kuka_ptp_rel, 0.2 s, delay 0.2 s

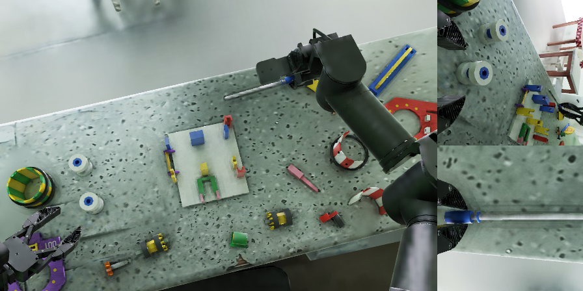R joints -61 -36 61 -64 27 16 70, 624 -299 32, 25 0 -97, 96 12 25, 18. L joints 32 23 31 -121 8 18 -66, 335 311 64, 57 -65 -50, -75 -66 0, 63. Camera 148 -13 1018, 31 -5 -95, -17 -99 0

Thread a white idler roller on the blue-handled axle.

R: PTP_REL {A1 -0.12, A2 -0.12, A3 -0.06, A4 -0.30, A5 -0.01, A6 0.15, A7 0.17}
R: GRIP(0.0)
L: GRIP(61.9)
